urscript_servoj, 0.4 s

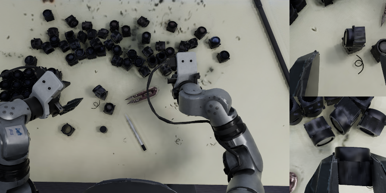R joints -42 -26 21 -2 87 59 -63, 346 -98 60, 60 4 -80, 8 -100 0, 26. L joints -13 46 18 -28 -1 61 -71, 278 187 120, 51 -56 -65, -73 -68 1, 50. Camera 117 -1 731, 24 0 -97, 2 -100 0
servoj([-0.7396, -0.4560, 0.3612, -0.0368, 1.5145, 1.0236, -1.0916]) # right
rq_move(173) # right
servoj([-0.2329, 0.8101, 0.3128, -0.4889, -0.0192, 1.0613, -1.2347]) # left
rq_move(95) # left

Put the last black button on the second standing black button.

servoj([-0.7415, -0.4614, 0.3434, -0.0557, 1.5500, 1.0359, -1.1167]) # right
rq_move(191) # right
servoj([-0.2308, 0.8479, 0.3543, -0.4825, -0.0347, 1.0650, -1.2746]) # left
rq_move(96) # left
